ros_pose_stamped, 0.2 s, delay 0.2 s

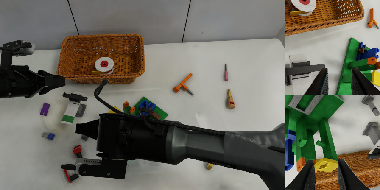R 222 65 162, 43 10 -90, 8 99 15, 23. L 350 207 203, 44 -63 -64, -35 -77 52, 23. Camera -1 15 684, 52 -4 -85, -9 -100 0
right_pose: {position: {x: 0.2221, y: 0.0648, z: 0.1623}, orientation: {x: 0.057, y: 0.972, z: 0.064, w: 0.220}}
right_gripper: {position: 0.0225}
left_pose: {position: {x: 0.3497, y: 0.2071, z: 0.2033}, orientation: {x: 0.899, y: -0.097, z: 0.281, w: 0.321}}
left_gripper: {position: 0.0225}

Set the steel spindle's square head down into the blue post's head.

right_pose: {position: {x: 0.2311, y: 0.1194, z: 0.1344}, orientation: {x: -0.061, y: 0.965, z: 0.039, w: 0.252}}
right_gripper: {position: 0.0220}
left_pose: {position: {x: 0.3499, y: 0.2072, z: 0.2031}, orientation: {x: 0.899, y: -0.097, z: 0.282, w: 0.321}}
left_gripper: {position: 0.0223}
